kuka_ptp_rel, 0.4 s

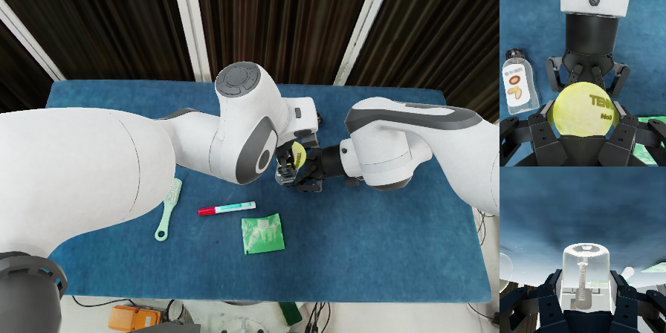R joints -38 40 38 -126 50 137 -7, 498 -84 39, -6 82 -57, -100 -8 0, 52. L joints 7 18 -38 -129 -12 155 18, 497 -79 144, 6 -34 -94, -99 -16 0, 64. Camera 181 -6 873, 36 2 -93, 8 -100 1

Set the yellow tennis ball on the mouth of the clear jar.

R: GRIP(12.0)
L: PTP_REL {A1 -0.10, A2 0.22, A3 0.09, A4 -0.02, A5 0.07, A6 0.47, A7 -0.11}
L: GRIP(84.7)
